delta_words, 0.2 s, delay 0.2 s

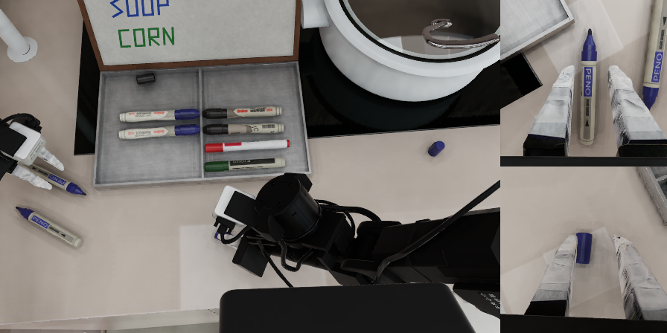R -33 631 140, -68 68 28, 39 1 92, 34. L -309 625 221, 49 84 -24, -42 -1 -91, 29. Camera 684, 0 94 35, 100 0 0

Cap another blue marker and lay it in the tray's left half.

R left 4 down 2 near 10 cw 2 open 1 L left 4 down 6 away 1 tipaway 1 cw 1 open 1
